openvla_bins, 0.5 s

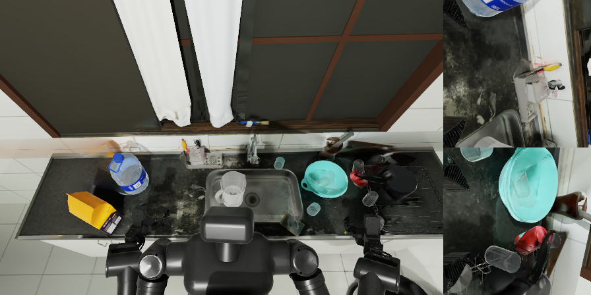R 637 336 1102, 27 -27 92, 96 -3 -29, 82. L -308 291 1151, 22 -37 91, 97 22 -14, 105. Camera 1321, -2 -54 -84

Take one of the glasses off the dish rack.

166 136 119 128 152 141 193 128 128 128 128 128 128 255
